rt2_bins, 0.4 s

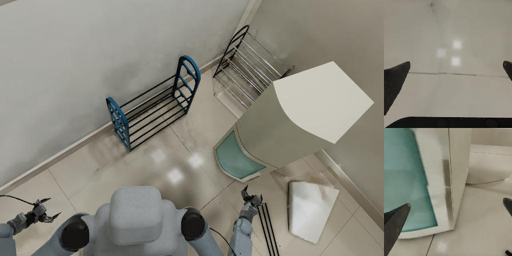R 165 -712 278, 71 -54 -44, -61 -79 0, 101. L 147 452 173, 46 -59 -67, -79 -62 0, 101. Camera -11 -6 1804, 35 -20 -91, -7 -98 19

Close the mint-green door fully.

1 128 128 128 128 128 128 1 128 128 128 128 128 128 1
